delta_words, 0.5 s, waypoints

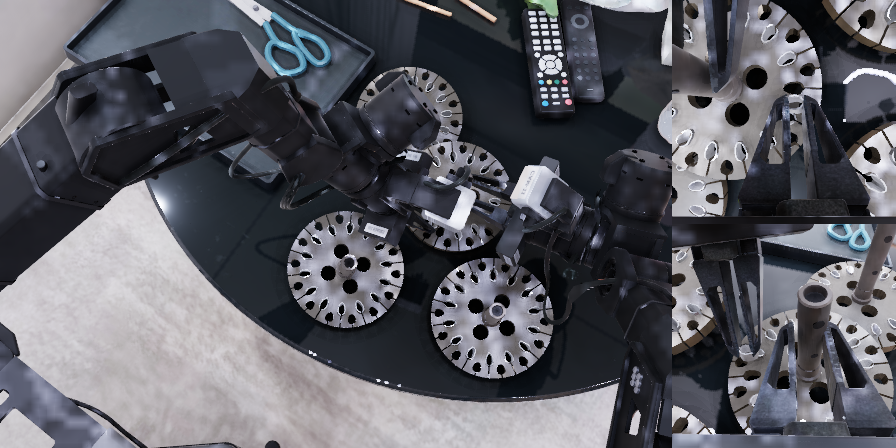R 147 692 306, -83 25 50, 46 -21 86, 17. L 107 727 281, 59 80 -7, -41 22 -89, 9. Camera 777, 0 93 35, 100 0 0

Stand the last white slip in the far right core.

R right 0 close 11 L right 7 down 5 near 6 tipaway 0 close 7
